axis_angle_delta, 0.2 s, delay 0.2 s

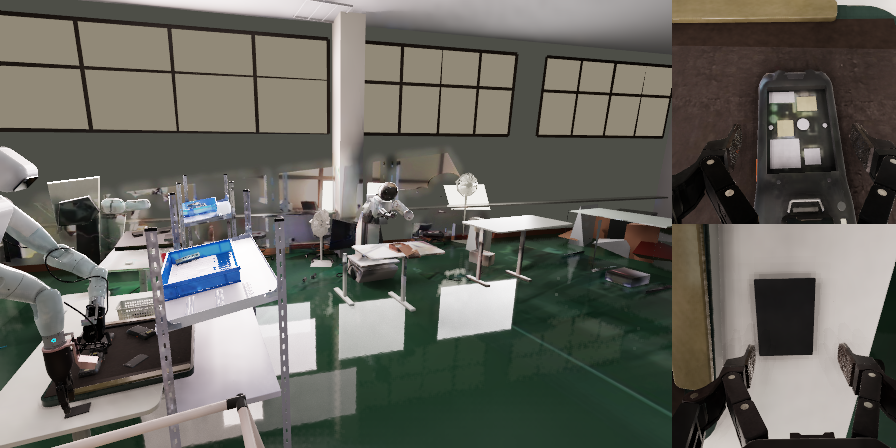R 341 -310 38, 4 0 -100, 14 -99 1, 67. L 339 -65 55, 6 -75 -66, -100 -8 -1, 84. Camera 898 -1632 938, 32 92 -21, 95 -33 0

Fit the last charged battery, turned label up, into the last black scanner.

right position: 0.2 0.8 -2.7; rotation: 0.69 -0.05 0.72 0.7; gripper: 6.6
left position: -0.4 0.0 4.4; rotation: 0.94 0.22 0.24 3.6; gripper: 8.4
